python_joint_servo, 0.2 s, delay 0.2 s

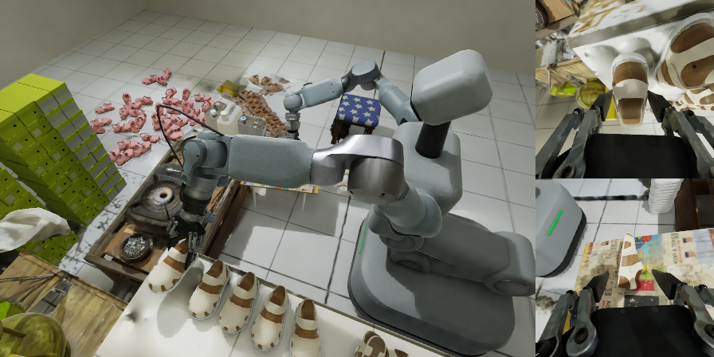R joints 28 41 -89 67 48 11 -73, 476 -225 41, -21 57 -80, 97 23 -9, 78. L joints -88 -65 143 -72 -22 -6 75, 543 549 409, 10 62 -78, -97 22 6, 59. Camera 220 738 1093, 24 -59 -77, -93 -37 0
right.servo_j([0.487, 0.718, -1.548, 1.171, 0.843, 0.199, -1.268])
right.gripper.move(0.078)
left.servo_j([-1.536, -1.141, 2.498, -1.249, -0.393, -0.100, 1.316])
left.gripper.move(0.059)

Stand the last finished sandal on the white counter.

right.servo_j([0.491, 0.721, -1.556, 1.175, 0.848, 0.199, -1.262])
left.servo_j([-1.537, -1.146, 2.514, -1.249, -0.399, -0.102, 1.309])
left.gripper.move(0.017)
